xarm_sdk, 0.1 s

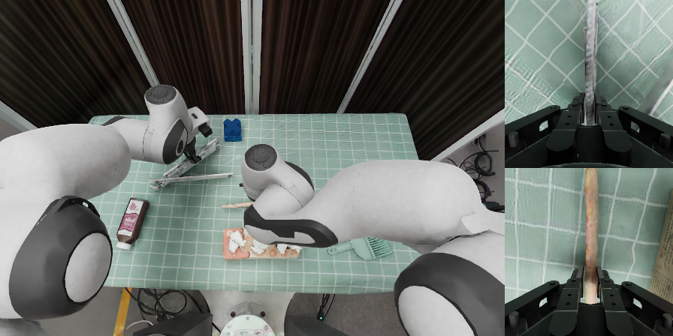R 452 -19 32, -1 0 -100, -99 -14 1, 14. L 590 210 56, -1 -1 -100, -74 -68 1, 10. Camera 200 -11 881, 40 2 -92, 4 -100 0
right.set_servo_cartesian([451.6, -19.0, 32.0, 179.6, -0.2, -82.1])
right.set_gripper_position(137)
left.set_servo_cartesian([589.6, 209.7, 55.8, 179.4, 0.1, -47.4])
left.set_gripper_position(101)

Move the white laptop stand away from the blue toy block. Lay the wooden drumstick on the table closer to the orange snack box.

right.set_servo_cartesian([452.6, -17.7, 23.2, 179.6, -0.2, -82.5])
right.set_gripper_position(3)
left.set_servo_cartesian([590.5, 210.9, 47.9, 179.8, 0.1, -47.3])
left.set_gripper_position(0)
